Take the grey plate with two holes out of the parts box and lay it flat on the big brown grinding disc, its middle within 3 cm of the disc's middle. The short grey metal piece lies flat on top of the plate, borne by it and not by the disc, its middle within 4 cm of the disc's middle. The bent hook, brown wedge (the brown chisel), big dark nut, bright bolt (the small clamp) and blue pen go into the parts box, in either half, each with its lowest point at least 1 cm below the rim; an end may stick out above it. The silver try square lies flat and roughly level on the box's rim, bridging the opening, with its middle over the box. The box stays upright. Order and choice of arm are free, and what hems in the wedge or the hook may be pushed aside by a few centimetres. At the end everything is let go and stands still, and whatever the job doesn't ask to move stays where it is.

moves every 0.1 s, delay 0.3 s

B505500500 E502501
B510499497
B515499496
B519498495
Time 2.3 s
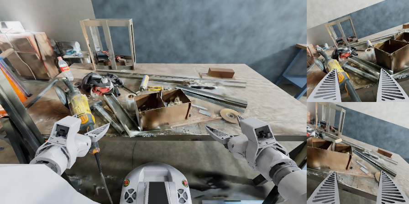C540 R572597336499538592594469513119e549557175 L440596338497537593595530491119e391534197 E500539

B521498495
B521497494
B522497494
B522497494
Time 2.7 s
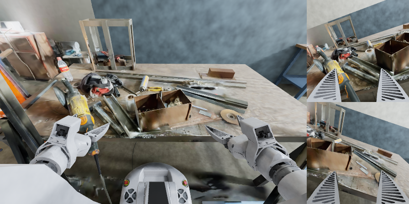C540 R572597337500538592594469513119e549557175 L440596339497537593595530491119e391534198 E500539

B522496494
B522496494
B522496494
B521496494
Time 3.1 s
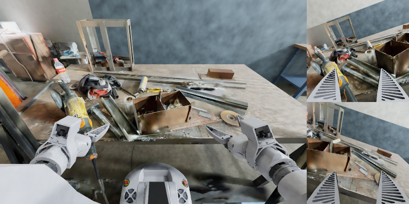C540 R570597337499538592594469513119e547558176 L438597339497537593595530491119e389534198 E500539

B521496494
B521496494
B522496493
B522496493
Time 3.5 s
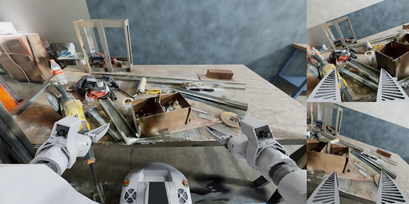C539 R566595339500538592594469512119e542556178 L434595342498537593595530490119e384532201 E500539

B522496494
B522496494
B522496494
B522496494
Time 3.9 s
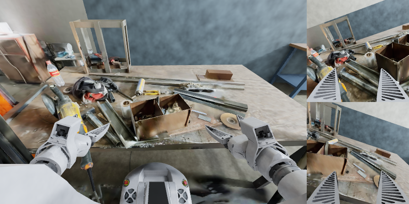C539 R570596337499538592594469513119e548556175 L438595338497537593595530491119e389533197 E500539

B522496494
B522496494
B522496494
B522496494
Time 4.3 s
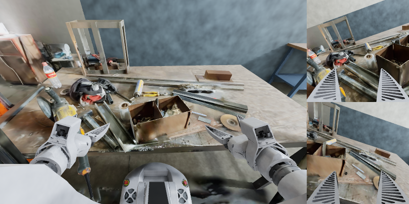C539 R569596336500538592594469513119e546557174 L438596338498537593595530490119e387533198 E500539

B522496494
B521496494
B521496494
B521496494
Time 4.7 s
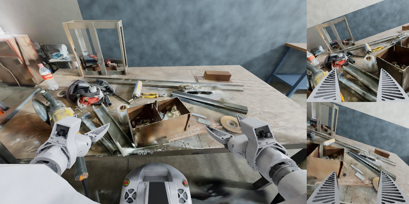C539 R572595336499538592594469514119e550556175 L440595337497537593595530491119e391532196 E500539

B522496494
B522496494
B522496494
B522496494
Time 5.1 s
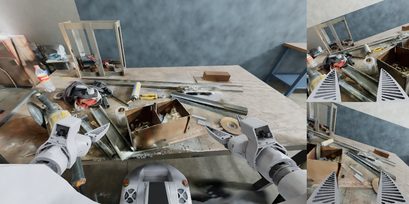C539 R571597337499538592594469513119e549558176 L439597338497537593595530491119e390534198 E500539

B522496494
B522496493
B522496493
B522496494
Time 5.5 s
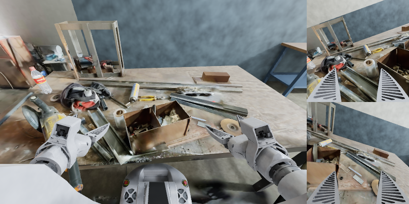C539 R571595338499538592594469514119e550556177 L439595339497537593595530491119e391532198 E500539

B522496494
B522496494
B522496494
B522496494
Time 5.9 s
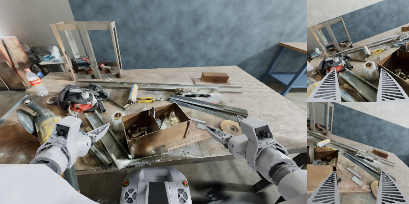C540 R570598336500538592594469513119e546559175 L438598338498537593595530490119e388535198 E500539

B517497496
B512497497
B507498498
hold
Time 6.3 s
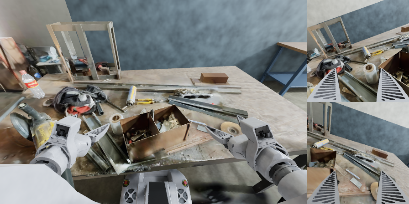C539 R572596338500538592594469512119e547557177 L440596341498537593595530490119e389533200 E500539

hold
hold
hold
L496501509501503503500
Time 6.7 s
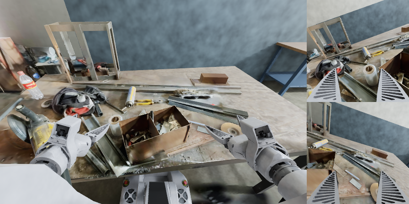C539 R572597336500538592594469513119e549557175 L440596338498537593595530490119e390533198 E500539

L493503520502507505500
L484507535502511510490
L477509546503514513490e491508520
L471512552500518515485e488506527
L465511555499520517491
L467513552496520517488
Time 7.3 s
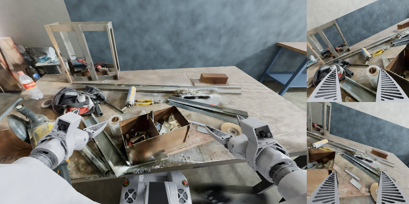C539 R572597336500538592594469513119e549557175 L436599348505536593589540480111e387533203 E500539

L471516547494520517493
L472516542492520517489
L472515538490520517493
L472514534489520518489
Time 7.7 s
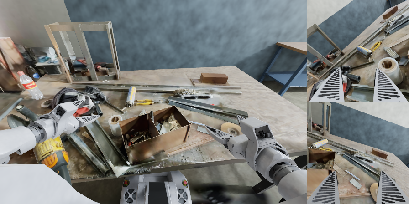C539 R572597336500538592594469513119e549557175 L423606367521543588570556456094e382532218 E500539

L471514532490520518492
L472515528490519518488e508483564
L472514526489519519493e506503556
L466502531491520520489e503530547
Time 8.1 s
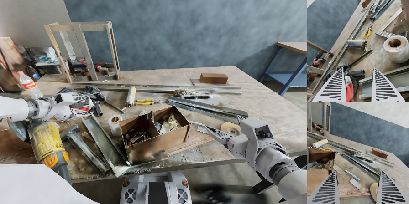C539 R572597336500538592594469513119e549557175 L412614381531562572542559431079e379524241 E500539

L458498537490523524493e505545555
L455503535487526527489e509546566
L459507534484529530493e516539580
L463508530482531533489e520526587
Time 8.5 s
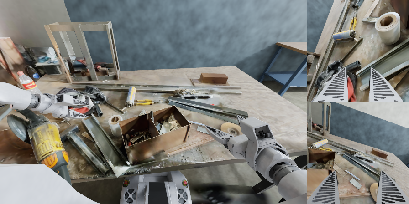C539 R572597336500538592594469513119e549557175 L404624382531575558520554418064e380524256 E500539

L465506526481532535493e524511590
L464503520481531537489e525497584
L462498514483530537493e524488573
L461494509486526535489e519484553
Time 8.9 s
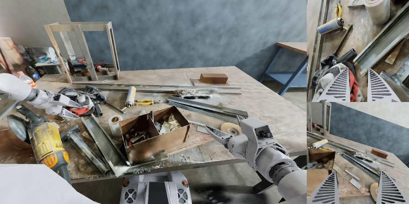C539 R572597336500538592594469513119e549557175 L392632384524587543495546411050e382533267 E500539

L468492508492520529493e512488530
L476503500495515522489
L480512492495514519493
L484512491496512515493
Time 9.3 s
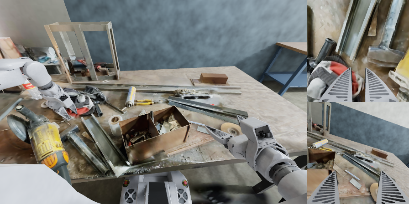C539 R572597336500538592594469513119e549557175 L378637384494598520452514413035e388533287 E500539

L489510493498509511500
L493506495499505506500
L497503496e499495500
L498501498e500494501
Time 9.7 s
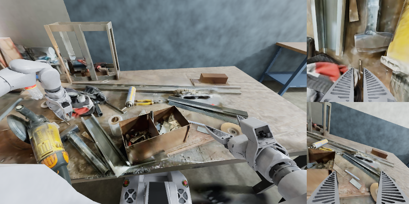C539 R572597336500538592594469513119e549557175 L370640383473595517437496422024e389533289 E500539

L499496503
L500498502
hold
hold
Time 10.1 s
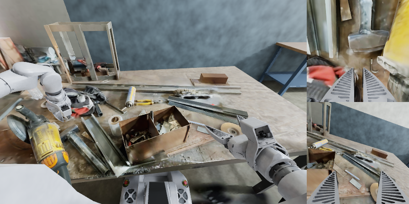C539 R572597336500538592594469513119e549557175 L368641381470594517435493424023e389532289 E500539

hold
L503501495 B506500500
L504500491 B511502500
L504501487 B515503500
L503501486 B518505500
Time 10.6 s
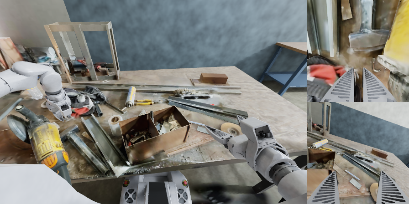C539 R572597336500538592594469513119e549557175 L369641382470594518435493424023e389532288 E500539

L503501486 B520506500
L503500486 B520508501
L503500486 B520509501
L503501486 B520509500
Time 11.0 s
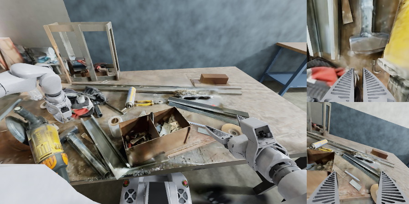C539 R575596340500538592594469513119e551557178 L374640382470594518434494425023e389530289 E500539

L503501487 B520510500
L503501487 B520510500
L503500487 B520510500
L502500491 B515508500
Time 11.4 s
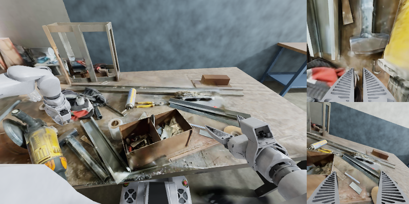C539 R569595337499538592594469514119e548556175 L368640371470594518436494424023e382528279 E500539

L500500495 B511506500
B506504500
hold
hold
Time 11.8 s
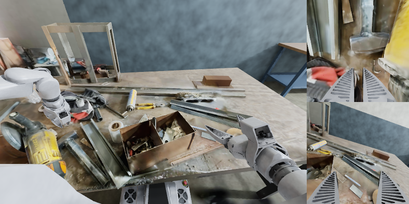C539 R569596338499538592594469514119e547557176 L370640369470594518435493424023e381527277 E500539

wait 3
L497496500500497501500
L493491500500495501500
L493490502502489503500
L491490502503483505500
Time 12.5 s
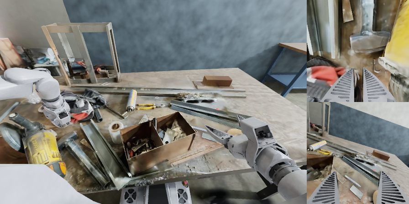C539 R572595339500538592594469513119e550556178 L373639371469594517436493424023e384527280 E500539

L492493503503479506500
L490486509505477507500
L487476519508474509500e518464544
L485473522509472510500e525467548
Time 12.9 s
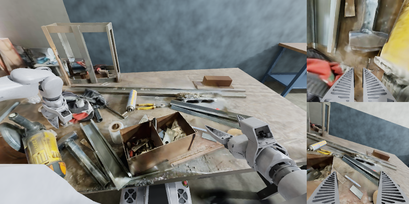C539 R572595339500538592594469513119e550556178 L370639368462592511450489414023e385526283 E500539

L482476521509470511500e532474551
L482477523510471511500e537483548
L488485521509475510500
L491496512506476509500
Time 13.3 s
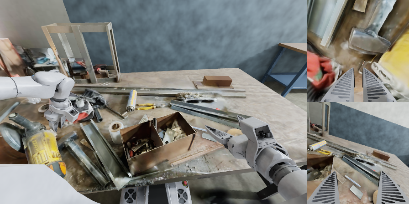C539 R572595339500538592594469513119e550556178 L366640365452588498481487403023e392519297 E500539

L492506501503478508500
L492507501503481507500
L491511499502488504500
L490515497500495502500
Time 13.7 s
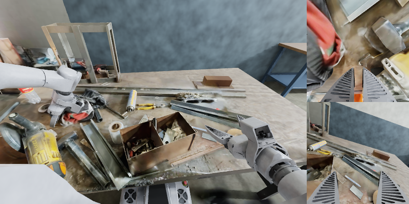C539 R572595339500538592594469513119e550556178 L360636370444582486519497402023e406519313 E500539

L493510498e513506506
L498504500e508500504
L500496507
L500497505
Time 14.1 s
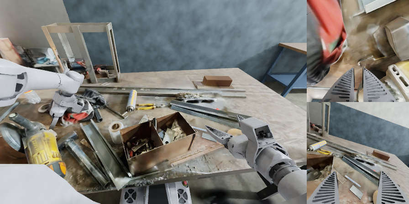C539 R572595339500538592594469513119e550556178 L357641368443579479534499406023e416525319 E500539

L499498503
L499498503
L498498503
L498498503
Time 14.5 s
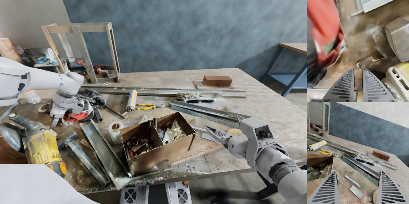C539 R572595339500538592594469513119e550556178 L357642368443579478534499406023e417525320 E500539

L498498503
L498498503
L498498503
L498498503
L498498503
L498498502
L499499502
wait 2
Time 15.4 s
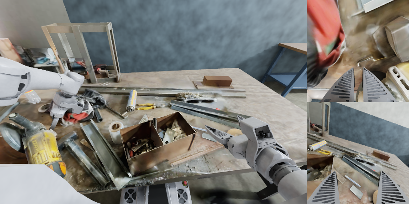C539 R572595339500538592594469513119e550556178 L357641368443579479534499406023e417525320 E500539

hold
hold
L496505499
L491511497501500501500
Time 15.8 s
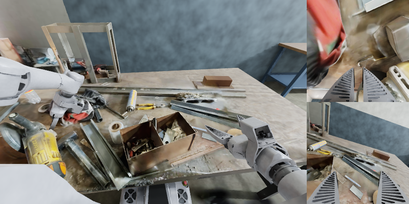C539 R572595339500538592594469513119e550556178 L356641369443579479534499406023e417525320 E500539

L487517494
L486520492
L490518491
L494514492e510508503
L495511494e511506504
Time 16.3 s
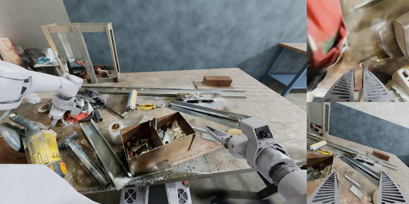C539 R572595339500538592594469513119e550556178 L352645369441578480533501406023e418528320 E500539

L495506502
L498505501
L501506497
L503504498500499499482
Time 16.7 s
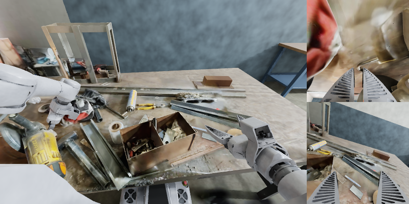C539 R572595339500538592594469513119e550556178 L348650366441578480533501406023e421532320 E500539

L503502498500499499482
L502501498500500499494
L502501498
L501501498e504500501
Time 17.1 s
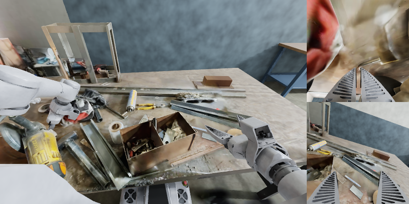C539 R572595339500538592594469513119e550556178 L348651366441578480534501406009e422533321 E500539

L501501498e505501502
L504501501
L503501500
L502501499
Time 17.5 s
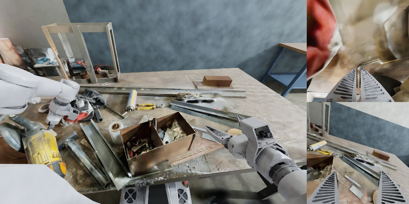C539 R572595339500538592594469513119e550556178 L347651366441578480533501406007e422532321 E500539

L502502498
L502502498
L502501498
L502501498
L502501498
L501501498
L506494500500499500493
